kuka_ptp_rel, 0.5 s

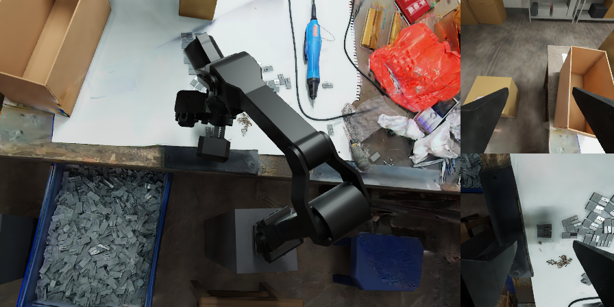R joints 27 94 63 -60 0 -54, 244 -187 65, -3 -1 -100, 99 -16 -2, 75. L joints 0 69 74 -44 0 1, 350 307 291, 77 0 -64, -1 -100 -1, 85. Camera 16 -80 803, 22 -18 -96, -3 -98 18

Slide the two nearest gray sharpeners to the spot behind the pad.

R: PTP_REL {A1 0.01, A2 -0.65, A3 1.90, A4 -2.59, A5 -0.08, A6 0.12}
R: GRIP(86.0)
